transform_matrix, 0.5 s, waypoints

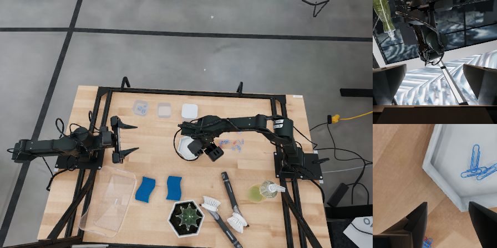R 66 -68 51, 0 -1 -100, 77 64 -1, 39. L 37 219 202, 17 -99 3, 97 17 17, 80. Camera -253 18 1052, 39 0 -92, 5 -100 2
right matrix: -0.642 0.767 -0.002 0.066 0.767 0.642 -0.009 -0.068 -0.006 -0.007 -1.000 0.051; gripper: 0.039
left matrix: 0.169 0.972 0.166 0.037 -0.004 0.169 -0.986 0.219 -0.986 0.166 0.032 0.202; gripper: 0.080

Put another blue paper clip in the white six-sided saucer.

right matrix: -0.703 0.711 -0.001 0.067 0.711 0.703 -0.005 -0.147 -0.003 -0.005 -1.000 0.018
left matrix: 0.169 0.972 0.164 0.037 -0.003 0.167 -0.986 0.219 -0.986 0.166 0.031 0.202
